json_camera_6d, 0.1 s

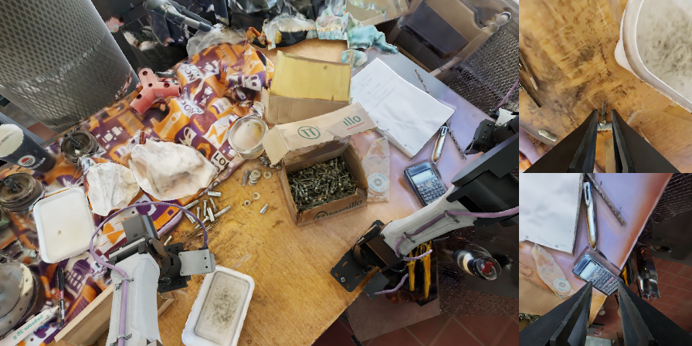R 548 -49 711, 2 31 95, 88 44 -17, 34. L -189 250 723, 17 40 90, 21 88 -43, 18. Camera 794, 0 -35 -94
{"right": {"position": [0.548, -0.049, 0.711], "rotation": [0.472, -0.841, 0.264, 0.881, 0.443, -0.166], "gripper": 0.034}, "left": {"position": [-0.189, 0.250, 0.723], "rotation": [0.962, -0.265, -0.063, 0.214, 0.878, -0.429], "gripper": 0.018}}

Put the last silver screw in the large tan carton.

{"right": {"position": [0.548, -0.049, 0.711], "rotation": [0.472, -0.840, 0.266, 0.881, 0.443, -0.165], "gripper": 0.034}, "left": {"position": [-0.193, 0.247, 0.725], "rotation": [0.970, -0.229, -0.084, 0.180, 0.903, -0.389], "gripper": 0.018}}
